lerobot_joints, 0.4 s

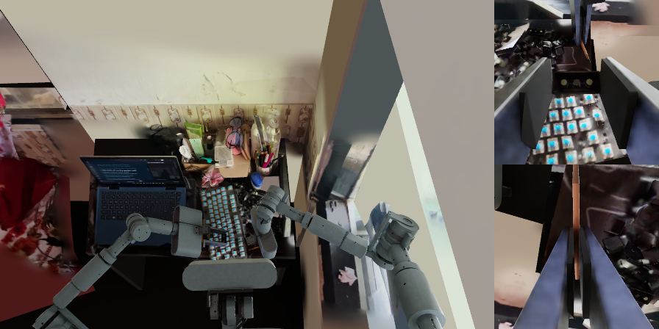R joints 11 84 18 -72 53 92 -45, 455 -87 52, 0 -2 -100, 96 27 -1, 3. L joints -155 -73 135 -100 -64 62 49, 462 53 124, 0 -81 -59, -100 0 1, 35. Camera 52 -25 1397, 48 -1 -88, -3 -100 0
{"right_j1.pos": 11.4, "right_j2.pos": 84.3, "right_j3.pos": 18.0, "right_j4.pos": -71.9, "right_j5.pos": 53.1, "right_j6.pos": 92.0, "right_j7.pos": -45.0, "right_grip.pos": 3, "left_j1.pos": -154.7, "left_j2.pos": -73.1, "left_j3.pos": 135.3, "left_j4.pos": -100.0, "left_j5.pos": -64.2, "left_j6.pos": 62.1, "left_j7.pos": 49.1, "left_grip.pos": 40}

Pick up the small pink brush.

{"right_j1.pos": 11.0, "right_j2.pos": 92.1, "right_j3.pos": 31.5, "right_j4.pos": -72.5, "right_j5.pos": 45.5, "right_j6.pos": 105.1, "right_j7.pos": -31.3, "right_grip.pos": 0, "left_j1.pos": -154.7, "left_j2.pos": -73.1, "left_j3.pos": 135.3, "left_j4.pos": -100.0, "left_j5.pos": -64.2, "left_j6.pos": 62.1, "left_j7.pos": 49.1, "left_grip.pos": 32}
